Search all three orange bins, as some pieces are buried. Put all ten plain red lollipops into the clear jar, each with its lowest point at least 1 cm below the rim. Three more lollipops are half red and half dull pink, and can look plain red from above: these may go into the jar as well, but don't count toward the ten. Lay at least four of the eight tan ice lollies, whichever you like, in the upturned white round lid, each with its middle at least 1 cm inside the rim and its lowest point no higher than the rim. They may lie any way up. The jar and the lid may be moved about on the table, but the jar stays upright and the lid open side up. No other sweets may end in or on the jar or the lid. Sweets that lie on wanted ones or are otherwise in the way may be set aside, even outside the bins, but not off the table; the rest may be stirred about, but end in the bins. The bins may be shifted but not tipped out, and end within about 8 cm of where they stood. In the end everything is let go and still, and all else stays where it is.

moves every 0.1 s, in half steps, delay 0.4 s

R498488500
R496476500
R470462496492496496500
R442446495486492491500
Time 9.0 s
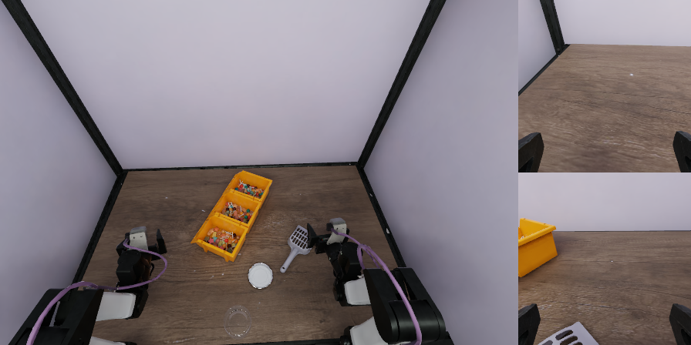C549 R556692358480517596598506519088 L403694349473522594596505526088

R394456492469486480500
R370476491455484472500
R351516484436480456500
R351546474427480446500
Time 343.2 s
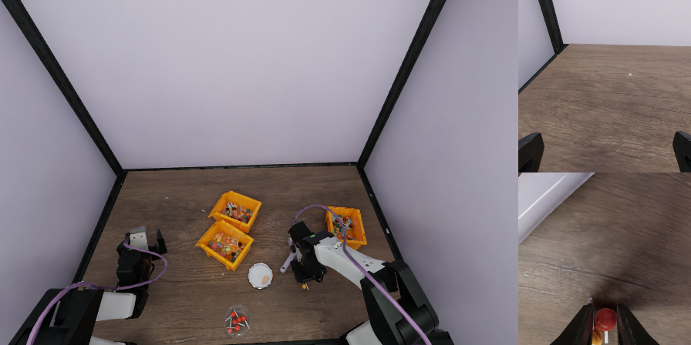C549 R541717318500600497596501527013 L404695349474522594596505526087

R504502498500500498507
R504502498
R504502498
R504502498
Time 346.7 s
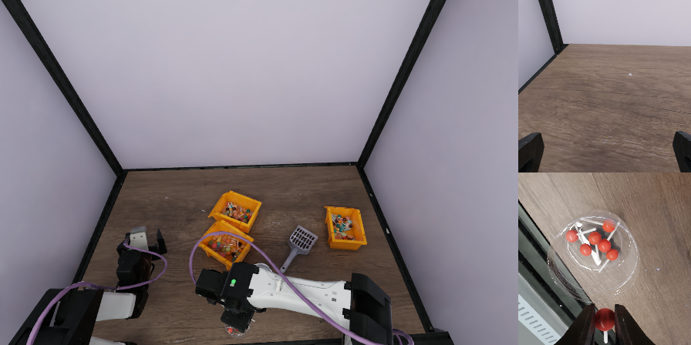C549 R490694286500600498542502591012 L404695349474522594596505526087

R475480509508504508500
R475480509508504508500
R475480509508504508500
R475480509508504508500
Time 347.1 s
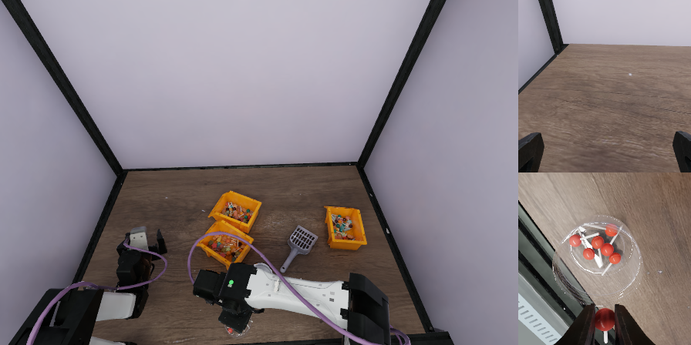C549 R489694286499600498543502590012 L404695349474522594596505526087

R475480509508504508500
R475480509508504508500
R475480509508504508500
R480482507508502508500
R486490503506502504500
R494496502
R496498502
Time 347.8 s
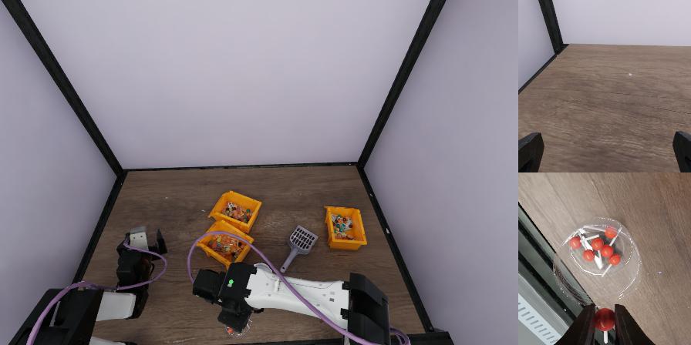C549 R488693286498600499544502590012 L404695349474522594596505526087

R496498502
hold
hold
R494506500
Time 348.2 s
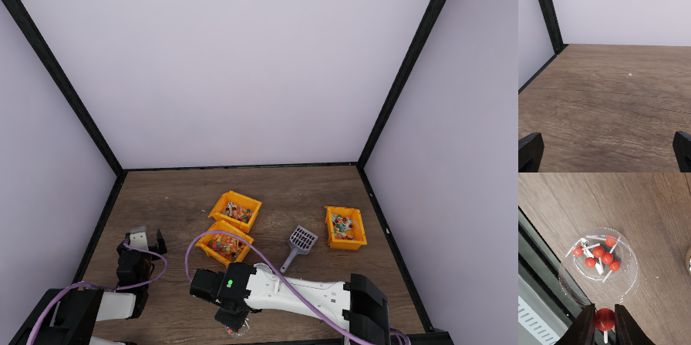C549 R487692287496600501545501589012 L404695349474522594596505526087

R490512499
R486534499
R486554499
R490576499
R500596498
R504586498
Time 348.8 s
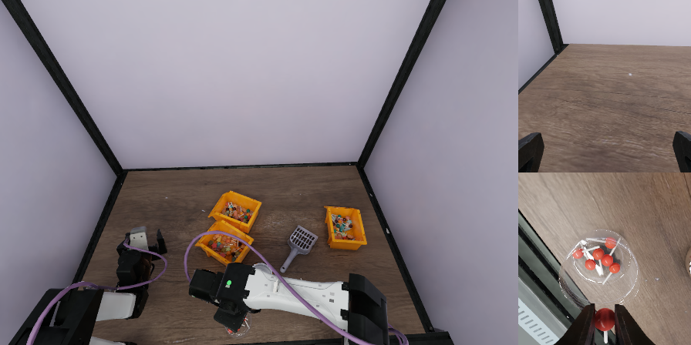C549 R486693287496600501545500589012 L404695349474522594596505526087

R500568498
R498540500
R500524498
R506516498500500500514
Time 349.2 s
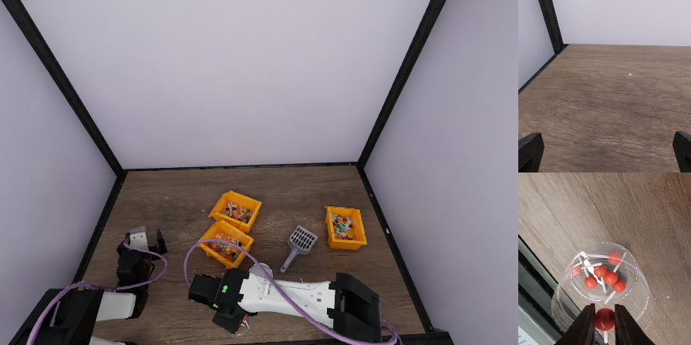C549 R485704287497600501545500589012 L404695349474522594596505526087

R510516497498500498512
R514516495498498496509
R516516495
R516516495
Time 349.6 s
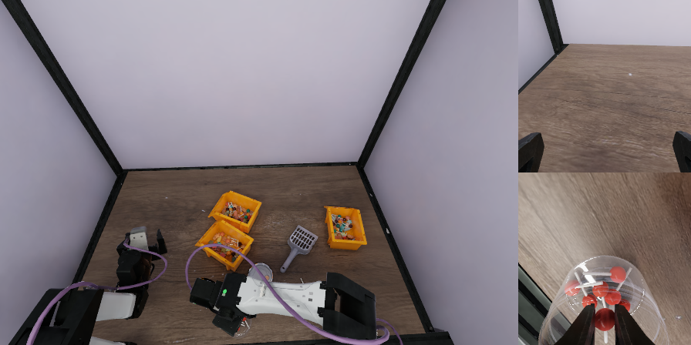C549 R483707287494600502545501589015 L404695349474522594596505526087

R516516495
R516516495
R516516495
R516516495
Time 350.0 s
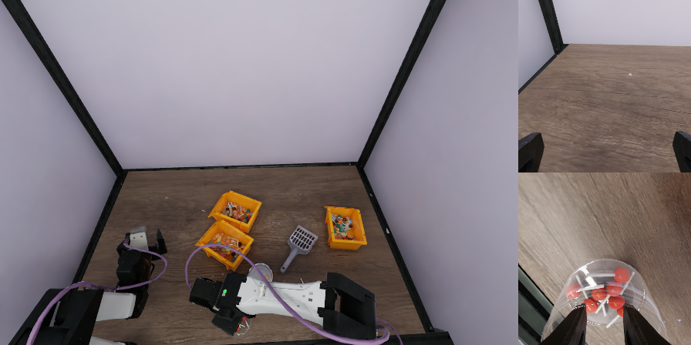C549 R483707287494600502545501589024 L404695349474522594596505526087

R514514495
R508508496
R504502498
hold
R500486500
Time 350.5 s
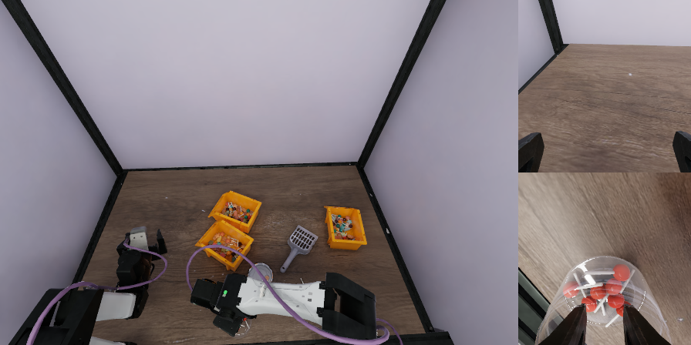C549 R484709287496600502545500589024 L404695349474522594596505526087

R500472500
R500436500
R500402500
R498378502500500504500
R506374502500502504500
R545402513498510500500
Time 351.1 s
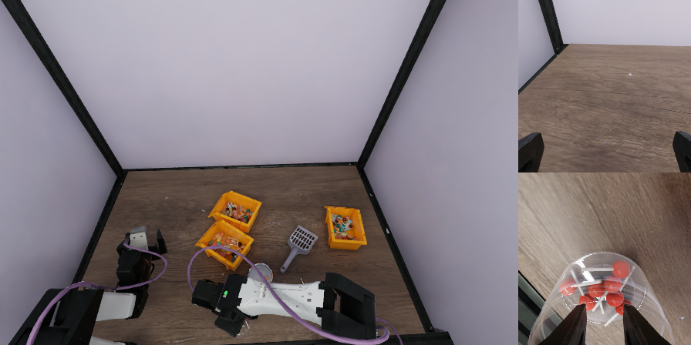C549 R485709287497600501545500589024 L404695349474522594596505526087

R577428524498520498500
R620458543496536496500
R651476558494548494500
R671488567492562494500
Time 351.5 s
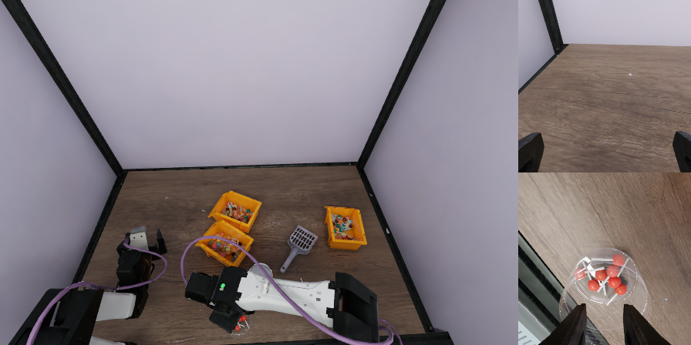C549 R483695287495600502545501589024 L404695349474522594596505526087

R671490567492568496500
R669494565494576498500
R665496561494580498500
R645496550494576498500
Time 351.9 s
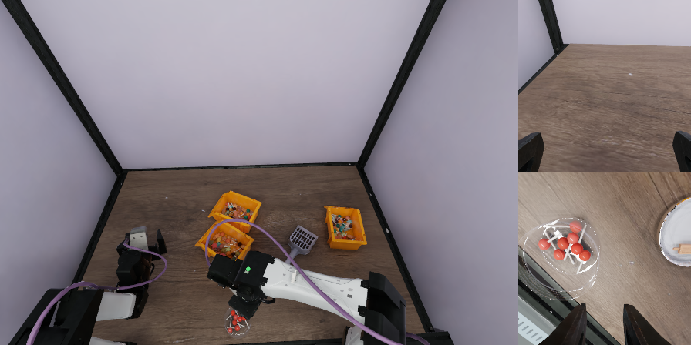C549 R502691297498600502562500578024 L404695349474522594596505526087

R628496541492570498500
R587504523494550500500
R558512509494534500500
R528532496496516502500
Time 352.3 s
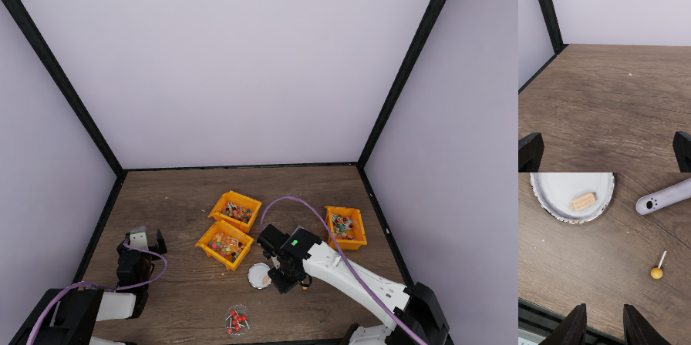C549 R528692310500600501589499546024 L404695349474522594596505526087

R510544493498508502500
R502562498502506504500
R498570504504506504500
R493572510506506506500
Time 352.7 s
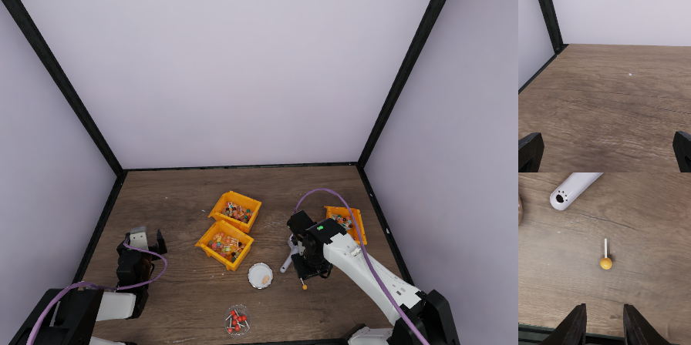C549 R540694313503600498596498526024 L404695349474522594596505526087

R491570514506506506500
R491554518506504506500
R489538517506504506500
R489518515506504506500
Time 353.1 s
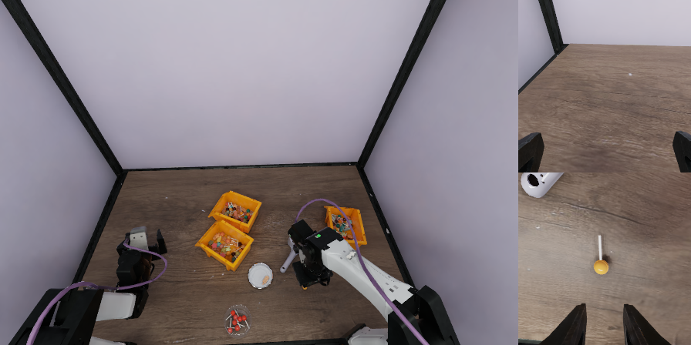C549 R542705310504600496597497526024 L404695349474522594596505526087

R493506512504504506500
R496500506502504504500
hold
hold
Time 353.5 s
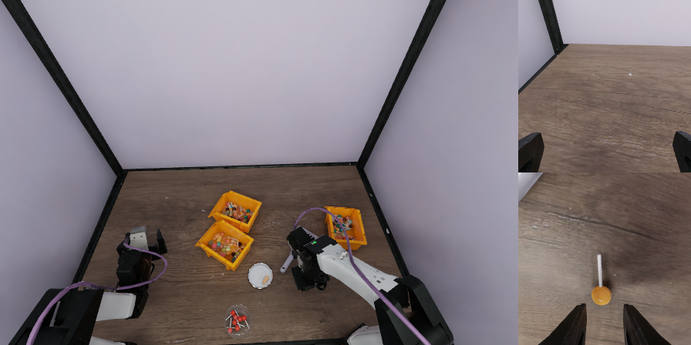C549 R541713312503600497597498526024 L404695349474522594596505526087

hold
hold
R500498494498502502500
R501498490498498502500
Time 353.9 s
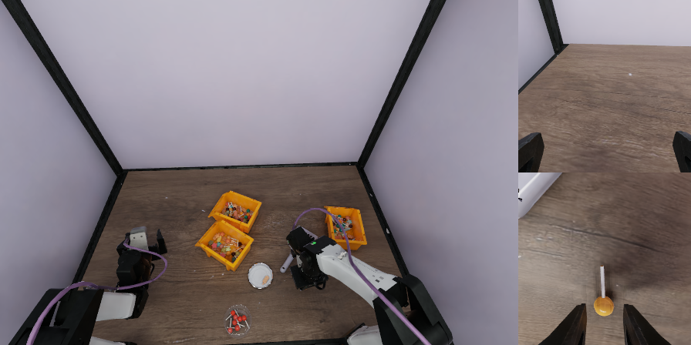C549 R540713313502600499597498525024 L404695349474522594596505526087

R500498492
R500498492
R498496494
R498496496
R498496496
R498496496
R498496496
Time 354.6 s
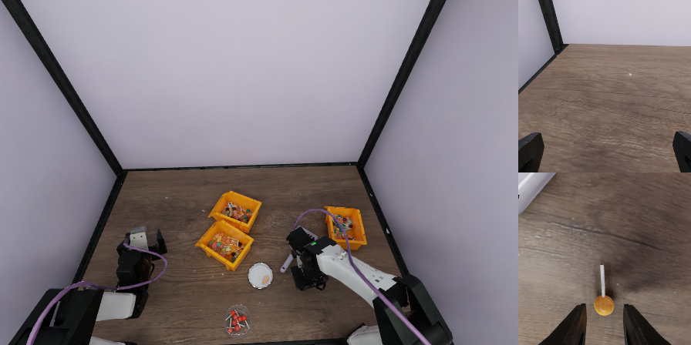C549 R541714312502600498597499525024 L404695349474522594596505526087

R498496496
R500496496
R500496496
R500496496
R500498496
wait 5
R500506500
R500514500
R500522500
R500526502
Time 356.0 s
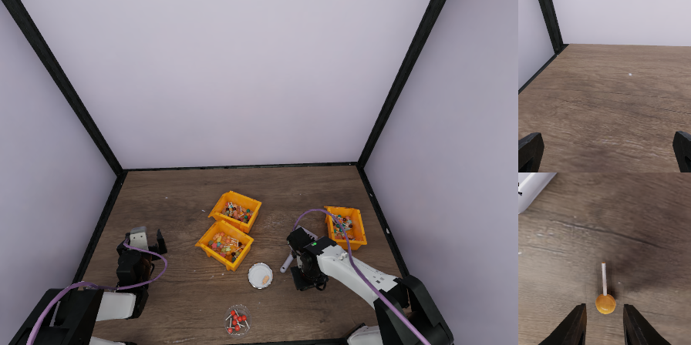C549 R540713312501600498597499525024 L404695349474522594596505526087

R498522506
R496518508
R496512508
R496510506
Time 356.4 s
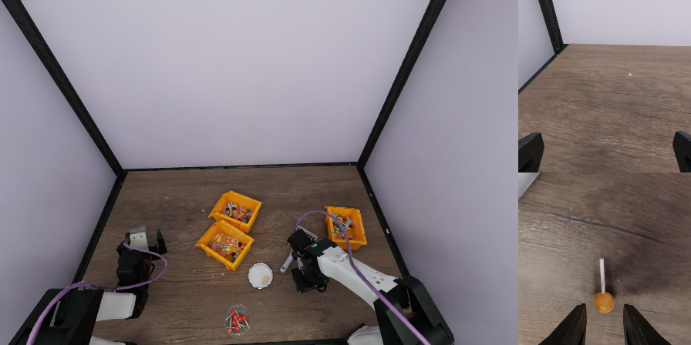C549 R541715311502600497597499525024 L404695349474522594596505526087

R498510504
R498510504
R498508504
R498508506
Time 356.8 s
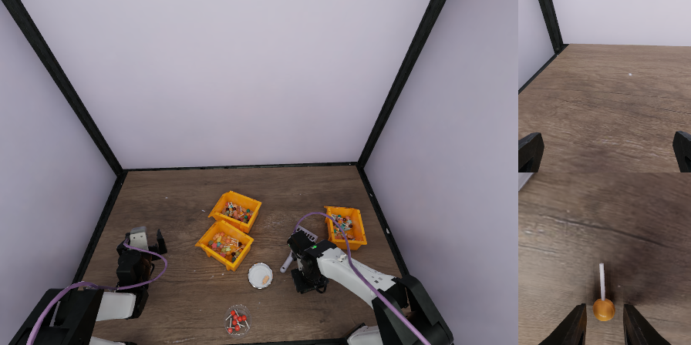C549 R541716311501600498597499525024 L404695349474522594596505526087

R498508504
R498508506
R498508504
R498508504
R498508504
R498508504
R498508504
R498508504
R498504502
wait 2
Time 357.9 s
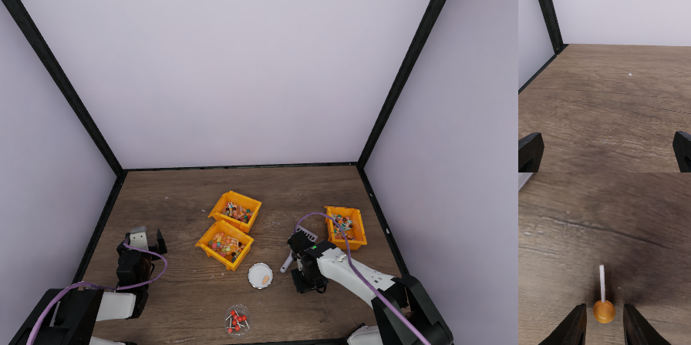C549 R541717311501600498597499525024 L404695349474522594596505526087

R500500502498500500495
R500500502498500500495
R500500502498500500494
R498498502500500500494
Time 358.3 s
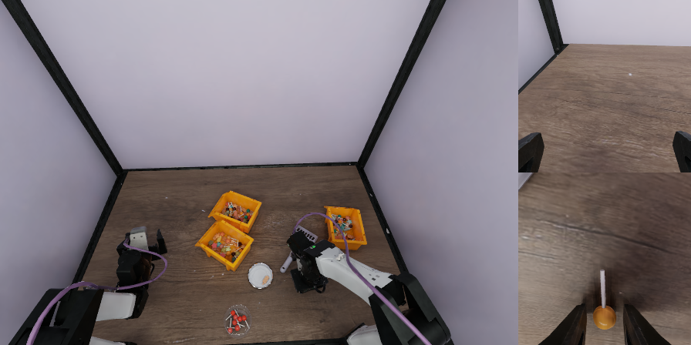C549 R541717311502600498597499525024 L404695349474522594596505526087

R498496504500500500494
R498496504500500500494
R500496504500500500494
R498496504502500500495
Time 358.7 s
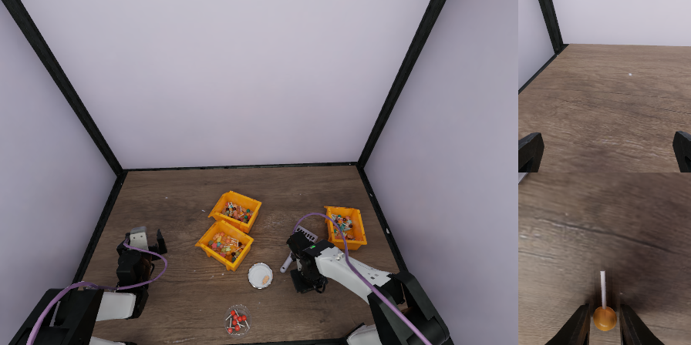C549 R541718311502600497597499526017 L404695349474522594596505526087

R498496504502500500495
R498496504500500500495
R500496504500500500507
R500496504
